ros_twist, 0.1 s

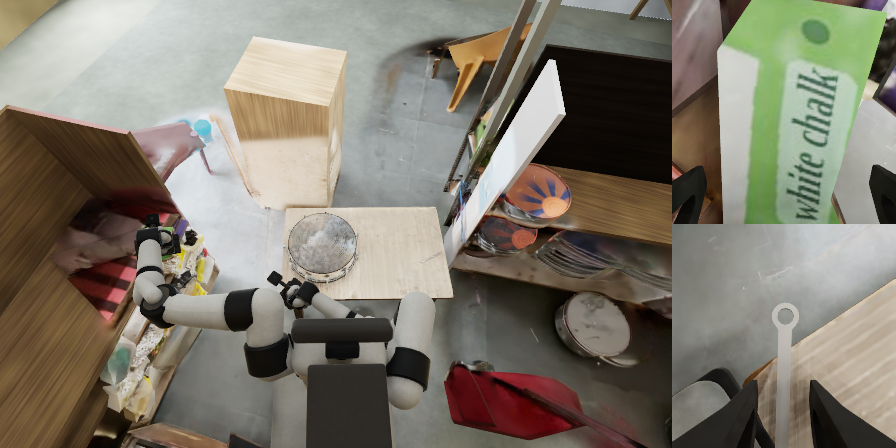R 309 188 14, 27 41 -87, 84 -54 0, 28. L 413 616 195, 32 28 -90, 30 -94 -18, 89. Camera -158 27 1344, 51 -2 -86, -1 -100 2

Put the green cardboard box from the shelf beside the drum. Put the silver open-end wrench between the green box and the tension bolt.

right_twist: {linear: {x: 0.000, y: -0.002, z: -0.004}, angular: {x: 0.00, y: 0.00, z: 0.00}}
right_gripper: {position: 0.025}
left_twist: {linear: {x: 0.006, y: 0.007, z: -0.022}, angular: {x: 0.00, y: 0.00, z: 0.00}}
left_gripper: {position: 0.087}
